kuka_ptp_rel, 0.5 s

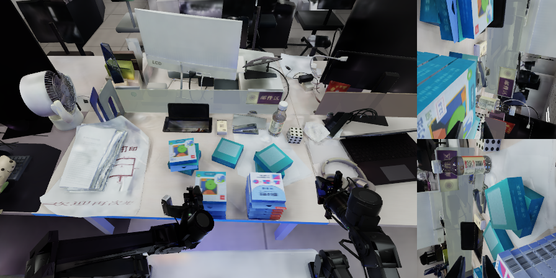R joints -1 24 35 -35 -6 88, 231 -289 228, 90 8 -42, -42 -3 -91, 14. L joints -71 59 31 -6 -61 -124, 228 108 182, 94 -10 -33, 33 3 94, 15. Camera -99 62 858, 63 1 -77, -1 -100 -2

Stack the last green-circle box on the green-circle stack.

R: GRIP(14.9)
L: PTP_REL {A1 18.20, A2 -3.20, A3 -12.48, A4 21.37, A5 13.30, A6 14.07}
L: GRIP(15.0)
